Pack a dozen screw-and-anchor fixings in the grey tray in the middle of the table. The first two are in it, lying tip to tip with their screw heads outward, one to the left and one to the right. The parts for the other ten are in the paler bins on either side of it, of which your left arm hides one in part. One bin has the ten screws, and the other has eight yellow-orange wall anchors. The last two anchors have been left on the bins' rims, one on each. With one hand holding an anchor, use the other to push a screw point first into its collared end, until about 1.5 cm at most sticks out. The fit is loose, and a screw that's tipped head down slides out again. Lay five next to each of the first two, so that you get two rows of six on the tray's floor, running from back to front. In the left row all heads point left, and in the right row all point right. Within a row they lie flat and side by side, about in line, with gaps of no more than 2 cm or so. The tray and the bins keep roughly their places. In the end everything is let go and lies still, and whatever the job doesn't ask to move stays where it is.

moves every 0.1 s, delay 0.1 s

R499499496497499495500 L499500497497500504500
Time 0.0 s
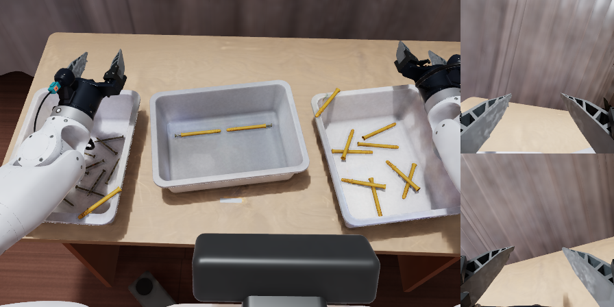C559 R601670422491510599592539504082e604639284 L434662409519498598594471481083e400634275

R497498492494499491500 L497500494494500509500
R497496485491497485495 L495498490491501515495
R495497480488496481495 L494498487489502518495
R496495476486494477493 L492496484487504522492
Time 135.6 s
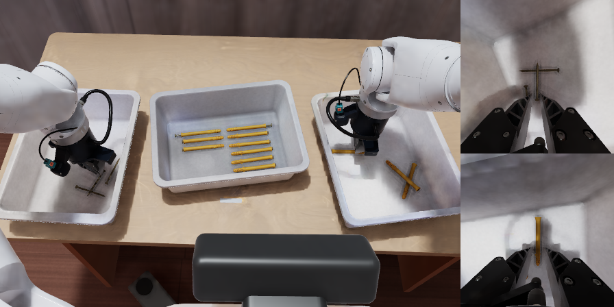C559 R570706377501600500504500600017e582591319 L428706363511599497407511535012e416584311

R498507500 L499508498
R498503501500500501483 L500505499499500500487
R498501501500500501483 L501502499499500500487
R498500501500500500494
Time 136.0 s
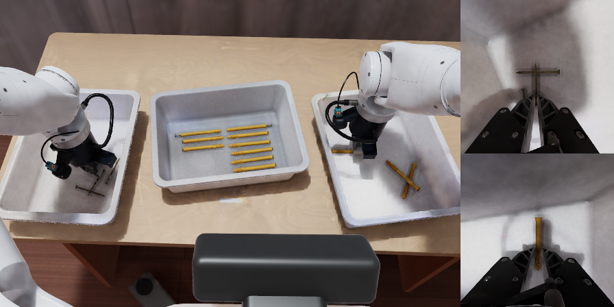C559 R570708377500600500504500600007e581593320 L427708362510599496407511535003e417585312

R498500500500500500494
R498492500500500500494 L500493499
R499485500 L500486499
R500473502 L500476500
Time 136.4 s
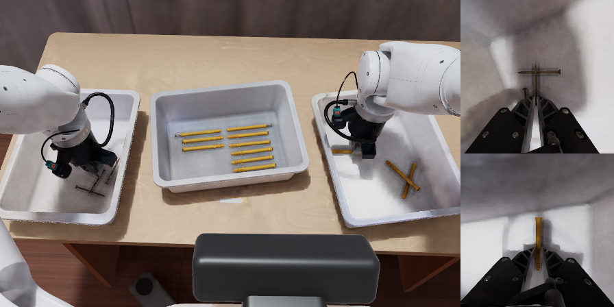C559 R569707376500600499504501600007e581591320 L428707362510599495407511535003e417584312

R501467502 L499470499
R501477503 L499480501
R502491503 L499493501e502492499
R502499500 L498500498e503497501
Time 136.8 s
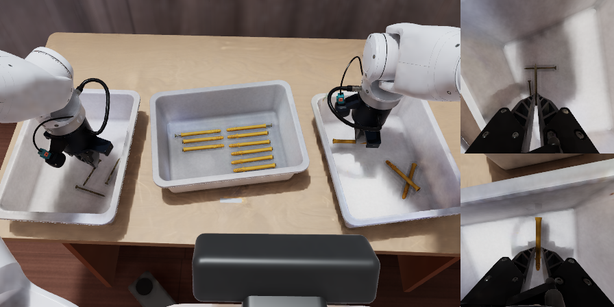C559 R569698377500600500504500600007e583585318 L428698363510599496407511534003e416578309

R502499500
R502499501
R502499501
hold
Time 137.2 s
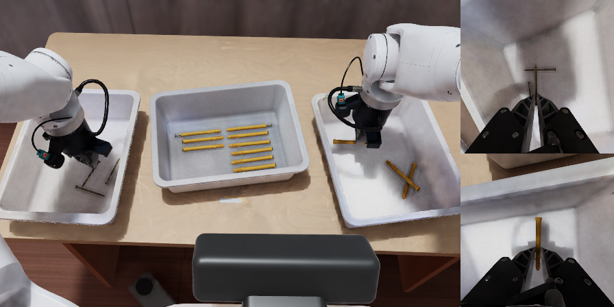C559 R569698376500600500504500600007e583584318 L427698362510599495407511534003e416578310

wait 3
R497489500502504503494
R495477499503509506494
R488461499505515511494 L504491501502500497497
R483451499506519514494 L508482504504499495497
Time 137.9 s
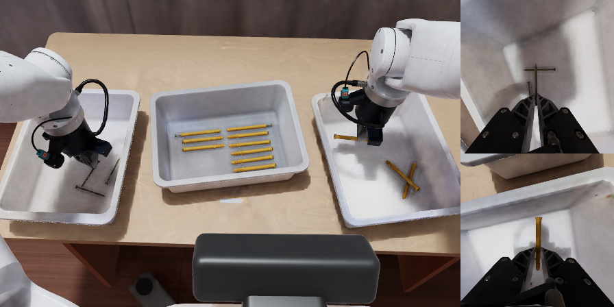C559 R567692376495600503513498599007e588581315 L428698362511599496407512535003e416577309

R472444496506522517494 L516471509507498492497
R464443494505524519494 L524465512508498489497e492481484
R454449491503523521494 L535461518510497487497e493483484
R448456490503523522494 L540460521511497486497
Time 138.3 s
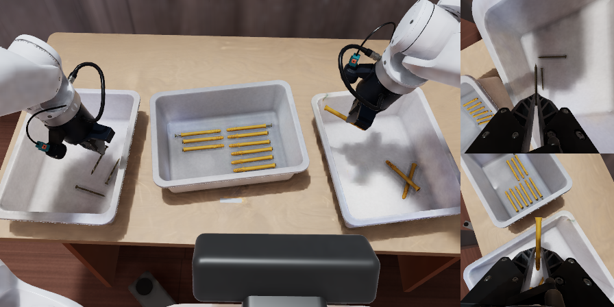C559 R555671374474595515546498589007e600573303 L436686366524597506408520534003e412572304

R441468487501522523494e527517481 L546463523511497484497
R437478484499521523494e520523488 L549466525511497484497
R436494481496520524494 L551470525511497485497
R435505480495519524494 L552472525511497484497
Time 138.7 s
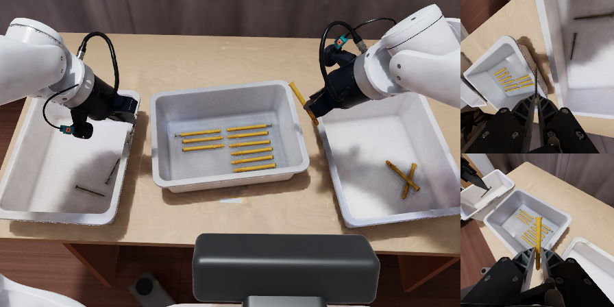C559 R530658371452582530571517568007e609578297 L455672376544587522413535534003e410569300

R439522481493518524494 L552475524510498484497
R441534480492516525494 L552478523509498484497
R455544484492512521494 L554481524509498485497
R465548489492508517494e485545518 L554483524509498485497
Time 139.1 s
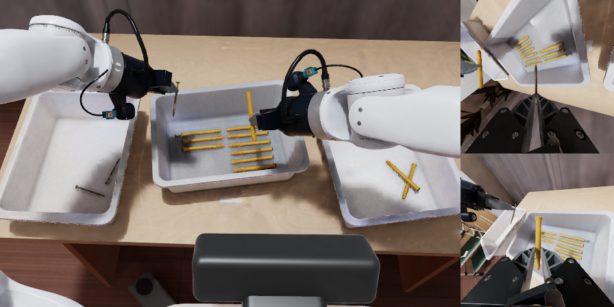C559 R506665366434563541575547547007e607589302 L476661386561570536421549537003e411572302

R475538499495505509494e484535516 L547491519507499487497e508519516
R479527502497502502494 L540498514506499490497e508520515
R486511503 L526508505503499494497
R493504500 L516515496
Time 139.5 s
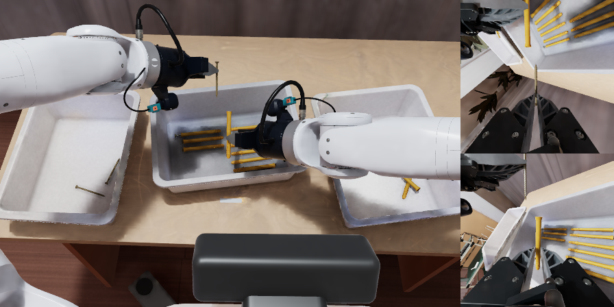C559 R497678367430558542572557539007e602600308 L494657394571555545429557542003e414578308

L507512495
L504506494
L502503496
L500503497
